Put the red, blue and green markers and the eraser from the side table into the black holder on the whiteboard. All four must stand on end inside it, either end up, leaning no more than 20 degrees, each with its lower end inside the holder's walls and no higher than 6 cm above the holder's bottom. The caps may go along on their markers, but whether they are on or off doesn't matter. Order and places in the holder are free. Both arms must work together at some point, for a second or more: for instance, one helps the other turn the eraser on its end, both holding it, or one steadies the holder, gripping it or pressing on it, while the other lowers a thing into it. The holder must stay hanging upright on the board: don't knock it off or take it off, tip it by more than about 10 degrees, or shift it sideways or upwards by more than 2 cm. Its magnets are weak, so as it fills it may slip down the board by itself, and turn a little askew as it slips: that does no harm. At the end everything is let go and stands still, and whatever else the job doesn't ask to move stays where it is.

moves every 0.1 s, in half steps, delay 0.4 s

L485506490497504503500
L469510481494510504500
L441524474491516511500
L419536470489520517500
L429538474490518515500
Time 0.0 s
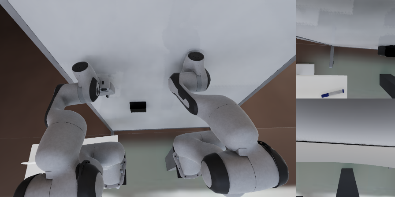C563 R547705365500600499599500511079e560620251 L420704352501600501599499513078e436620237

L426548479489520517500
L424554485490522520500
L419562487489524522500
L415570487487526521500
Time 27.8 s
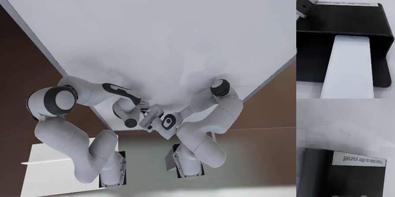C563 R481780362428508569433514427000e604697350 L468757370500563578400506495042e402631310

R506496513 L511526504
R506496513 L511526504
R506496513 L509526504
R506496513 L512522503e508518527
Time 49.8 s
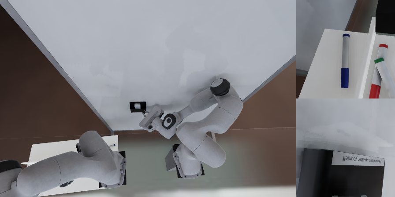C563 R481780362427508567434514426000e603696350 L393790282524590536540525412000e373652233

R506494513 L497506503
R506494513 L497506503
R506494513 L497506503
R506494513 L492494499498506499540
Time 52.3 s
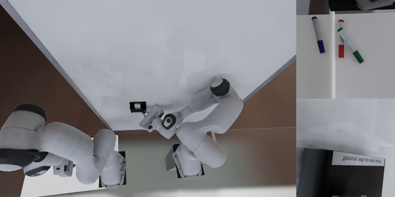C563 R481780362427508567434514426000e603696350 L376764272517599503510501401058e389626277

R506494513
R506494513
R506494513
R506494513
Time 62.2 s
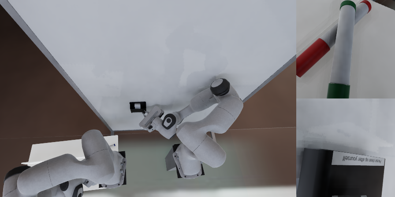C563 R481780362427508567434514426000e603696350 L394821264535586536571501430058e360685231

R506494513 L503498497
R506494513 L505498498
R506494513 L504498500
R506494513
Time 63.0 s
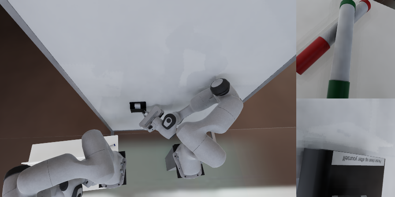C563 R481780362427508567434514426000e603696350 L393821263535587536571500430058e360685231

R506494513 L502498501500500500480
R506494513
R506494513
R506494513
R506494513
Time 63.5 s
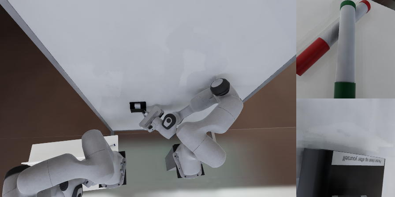C563 R481780362427508567434514426000e603696350 L394821263535586536571500430020e360685231

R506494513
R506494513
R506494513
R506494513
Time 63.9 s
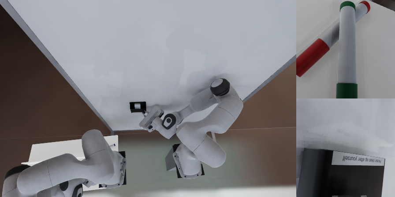C563 R481780362427508567434514426000e603696350 L394821263535586536571500430022e360685231

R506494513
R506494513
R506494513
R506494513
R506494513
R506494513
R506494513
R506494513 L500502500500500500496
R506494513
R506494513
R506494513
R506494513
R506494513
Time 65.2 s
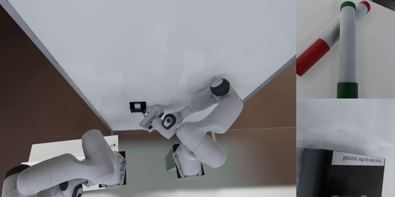C563 R481780362427508567434514426000e603696350 L394821263535586536571500430018e360685231

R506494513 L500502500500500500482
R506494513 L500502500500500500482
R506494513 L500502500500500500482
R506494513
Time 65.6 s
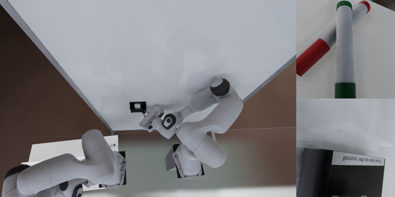C563 R481780362427508567434514426000e603696350 L394821263535586536571500430018e360685231

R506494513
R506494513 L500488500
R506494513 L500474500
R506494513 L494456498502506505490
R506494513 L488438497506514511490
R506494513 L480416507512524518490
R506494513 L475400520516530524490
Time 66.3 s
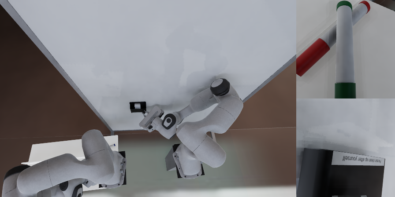C563 R481780362427508567434514426000e603696350 L394820263535586536571500430018e360683232

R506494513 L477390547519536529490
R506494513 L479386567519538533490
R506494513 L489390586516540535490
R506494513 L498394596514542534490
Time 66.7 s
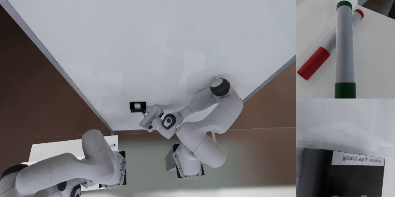C563 R481780362427508567434514426000e603696350 L392813263534587536564507423018e362676232

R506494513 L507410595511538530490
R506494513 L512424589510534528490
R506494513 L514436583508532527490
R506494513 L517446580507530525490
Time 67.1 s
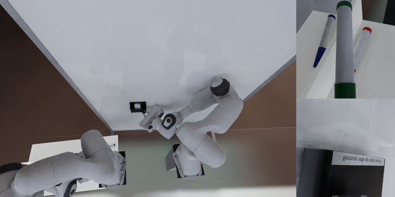C563 R481780362427508567434514426000e603696350 L390798275528588538545523414018e367662232

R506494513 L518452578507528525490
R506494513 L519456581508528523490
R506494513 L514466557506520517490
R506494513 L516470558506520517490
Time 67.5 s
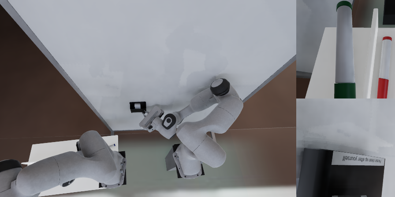C563 R481780362427508567434514426000e603696350 L391789290523590538526532409018e372653233

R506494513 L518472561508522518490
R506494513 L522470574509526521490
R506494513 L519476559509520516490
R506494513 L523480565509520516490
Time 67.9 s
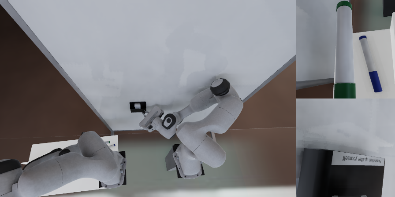C563 R481780362427508567434514426000e603696350 L395784301520591538512536407018e374650234

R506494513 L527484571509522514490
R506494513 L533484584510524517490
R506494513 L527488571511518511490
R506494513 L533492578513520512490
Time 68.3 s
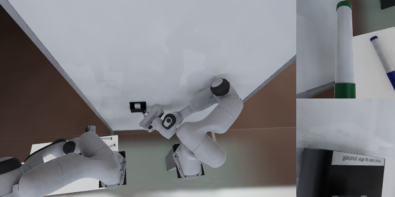C563 R481780362427508567434514426000e603696350 L398781310516592537496538408018e373649235

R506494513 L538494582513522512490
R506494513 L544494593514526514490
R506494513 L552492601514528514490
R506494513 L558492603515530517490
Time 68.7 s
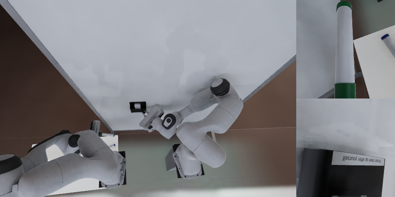C563 R481780362427508567434514426000e603696350 L403779319513592537483539410018e371651238

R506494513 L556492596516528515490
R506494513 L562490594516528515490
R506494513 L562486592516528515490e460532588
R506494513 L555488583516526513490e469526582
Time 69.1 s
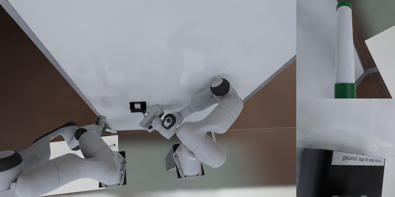C563 R481780362427508567434514426000e603696350 L410778330511592538465540415018e366655244

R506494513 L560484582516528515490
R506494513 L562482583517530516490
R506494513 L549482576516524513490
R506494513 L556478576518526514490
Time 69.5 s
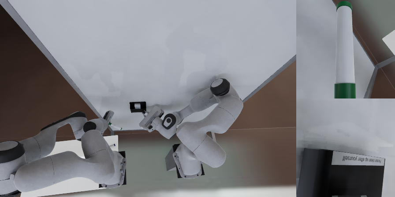C563 R481780362427508567434514426000e603696350 L419777340509591541448539424018e361658255

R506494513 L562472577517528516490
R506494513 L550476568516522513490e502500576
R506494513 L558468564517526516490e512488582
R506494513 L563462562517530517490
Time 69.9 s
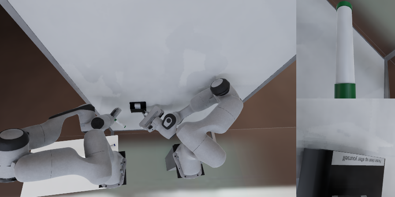C563 R481780362427508567434514426000e603696350 L428774347508590543433537436018e359658267

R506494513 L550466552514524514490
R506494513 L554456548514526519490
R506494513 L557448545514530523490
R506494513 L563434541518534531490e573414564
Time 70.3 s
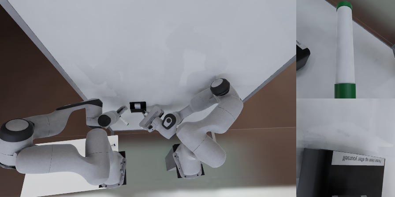C563 R481780362427508567434514426000e603696350 L437771353506587548421534449018e360656277

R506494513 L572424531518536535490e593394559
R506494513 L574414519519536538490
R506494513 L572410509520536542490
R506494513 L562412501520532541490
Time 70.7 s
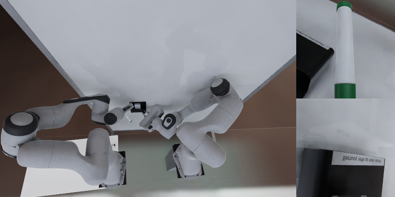C563 R481780362427508567434514426000e603696350 L446764359506584554412530464018e364652285

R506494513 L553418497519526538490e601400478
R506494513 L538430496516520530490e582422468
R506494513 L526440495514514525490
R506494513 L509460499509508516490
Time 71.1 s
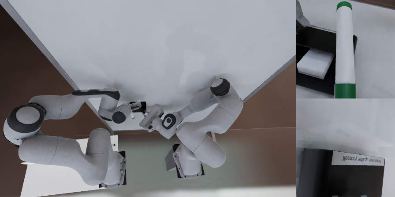C563 R481780362427508567434514426000e603696350 L458751361502579562402516484018e375640290

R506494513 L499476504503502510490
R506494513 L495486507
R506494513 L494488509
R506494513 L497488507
